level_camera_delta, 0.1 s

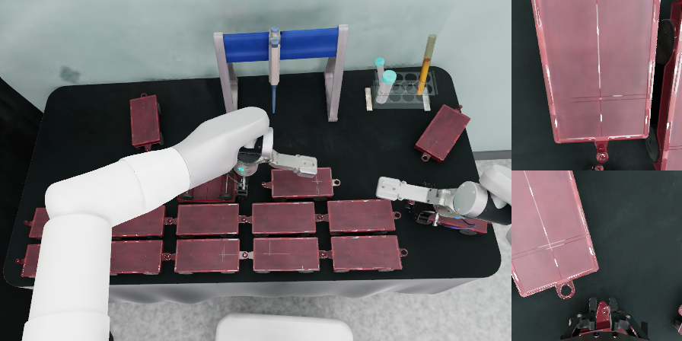R 315 850 276, -15 93 33, 26 -28 92, 15. L -100 870 334, -17 99 0, -2 0 -100, 16. Camera 886, -6 92 40, 100 7 0

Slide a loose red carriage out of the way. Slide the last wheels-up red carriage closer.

R500500500500501500516 L500500500500500500515
